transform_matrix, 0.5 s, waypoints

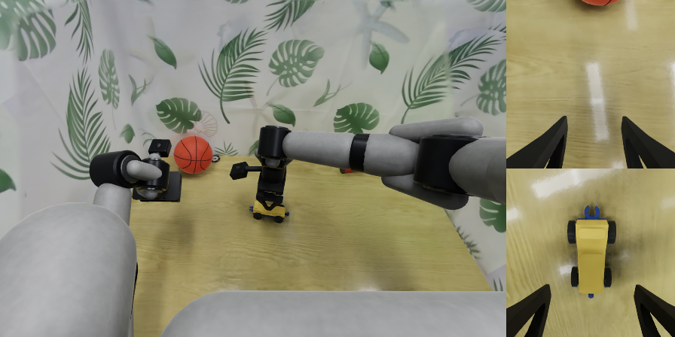R 499 4 86, 0 0 -100, 98 -18 0, 71. L 472 270 141, 50 0 -86, -1 -100 0, 46. Base. Camera 63 59 647, 70 -1 -72, 0 -100 1
right matrix: 0.176 0.984 -0.001 0.499 0.984 -0.176 0.004 0.004 0.004 -0.002 -1.000 0.086; gripper: 0.071
left matrix: 0.864 -0.005 0.503 0.472 -0.004 -1.000 -0.004 0.270 0.503 0.002 -0.864 0.141; gripper: 0.046
base: 0.000 0.000 0.000

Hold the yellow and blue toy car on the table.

right matrix: 0.179 0.984 0.001 0.501 0.984 -0.179 -0.001 0.002 0.000 0.001 -1.000 0.084; gripper: 0.072
left matrix: 0.864 -0.005 0.503 0.472 -0.004 -1.000 -0.004 0.270 0.503 0.002 -0.864 0.142; gripper: 0.047
base: 0.004 0.000 0.000
